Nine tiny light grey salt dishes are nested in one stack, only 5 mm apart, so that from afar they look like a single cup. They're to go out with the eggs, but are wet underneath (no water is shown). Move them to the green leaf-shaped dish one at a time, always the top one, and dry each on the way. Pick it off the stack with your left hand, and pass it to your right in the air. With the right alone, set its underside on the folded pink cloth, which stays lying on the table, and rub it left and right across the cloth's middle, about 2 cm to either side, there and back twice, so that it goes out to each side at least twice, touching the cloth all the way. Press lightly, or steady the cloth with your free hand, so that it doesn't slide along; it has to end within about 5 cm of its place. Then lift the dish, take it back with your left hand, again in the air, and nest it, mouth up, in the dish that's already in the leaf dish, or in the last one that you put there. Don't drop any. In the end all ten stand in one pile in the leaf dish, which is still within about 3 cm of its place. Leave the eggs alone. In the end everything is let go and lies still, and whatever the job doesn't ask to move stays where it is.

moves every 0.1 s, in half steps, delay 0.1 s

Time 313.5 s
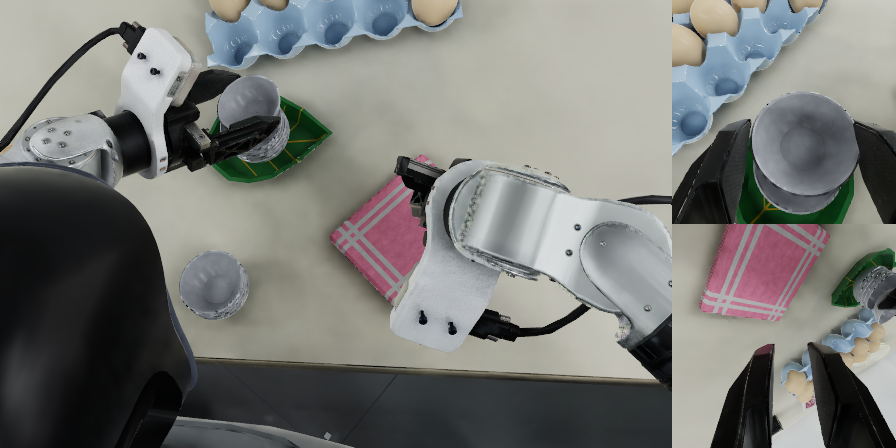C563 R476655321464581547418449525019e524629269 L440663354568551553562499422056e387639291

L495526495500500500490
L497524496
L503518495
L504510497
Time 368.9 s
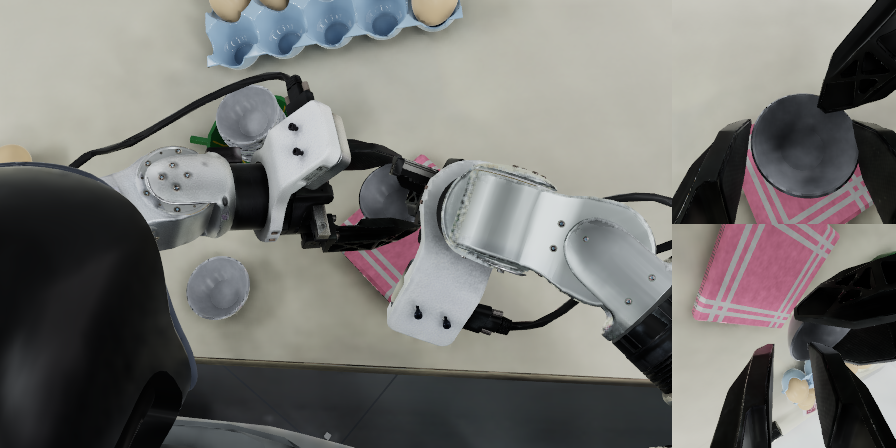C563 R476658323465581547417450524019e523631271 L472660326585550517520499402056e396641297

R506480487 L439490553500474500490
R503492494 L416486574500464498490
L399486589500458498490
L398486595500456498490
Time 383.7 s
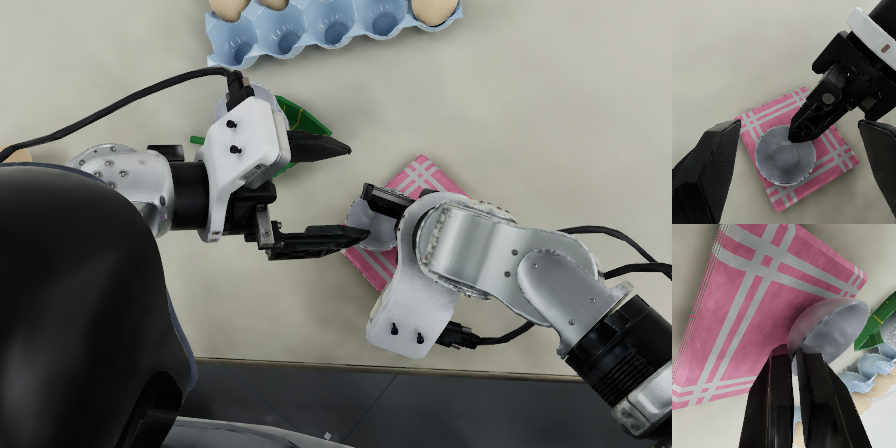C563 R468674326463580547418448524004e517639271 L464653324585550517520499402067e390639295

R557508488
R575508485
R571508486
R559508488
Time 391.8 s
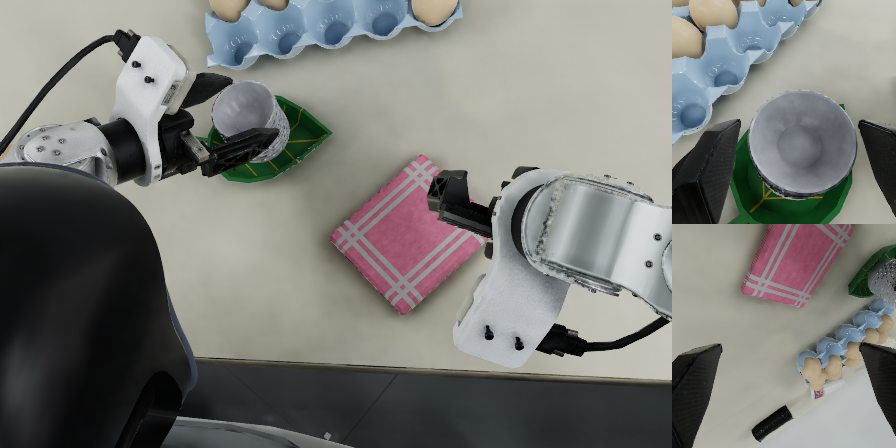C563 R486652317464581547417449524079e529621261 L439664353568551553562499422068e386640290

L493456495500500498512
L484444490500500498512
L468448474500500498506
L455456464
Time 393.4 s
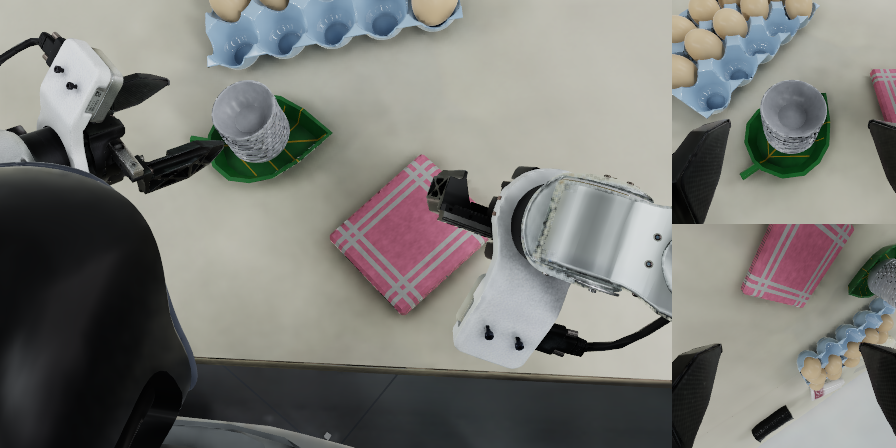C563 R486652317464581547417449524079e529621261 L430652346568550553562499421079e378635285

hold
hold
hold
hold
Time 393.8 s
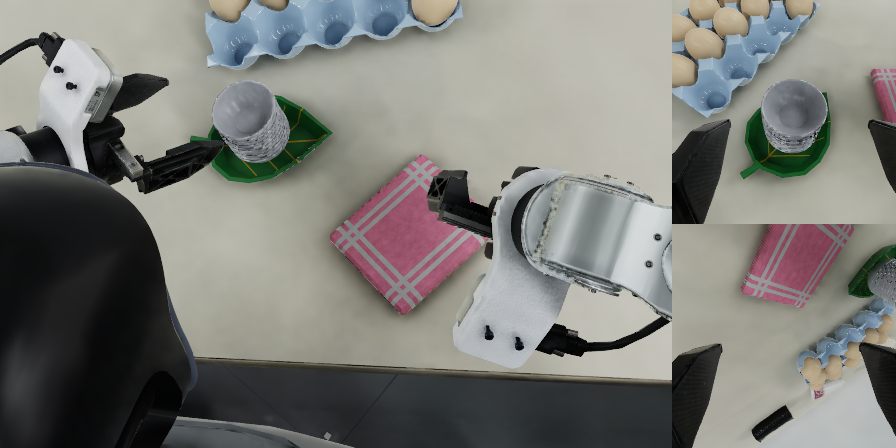C563 R486652317464581547417449524079e529621261 L430652346568550553562499422079e378635285

hold
hold
hold
hold
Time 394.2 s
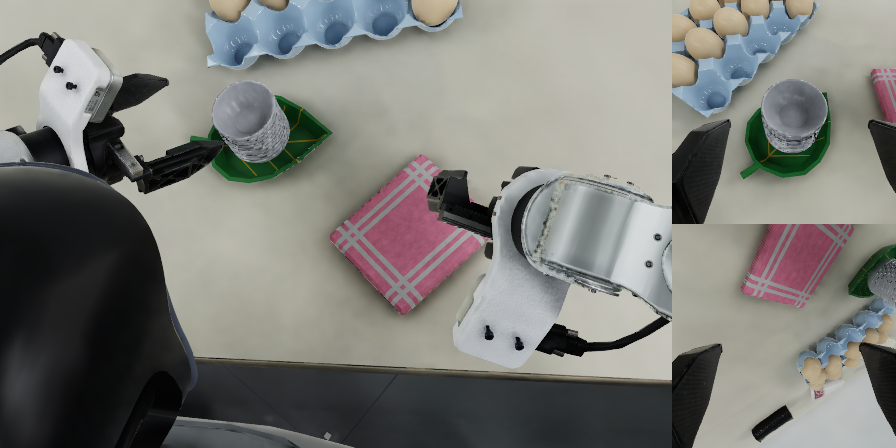C563 R486652317464581547417449524079e529621261 L430652346568550553562499422079e378635285

done
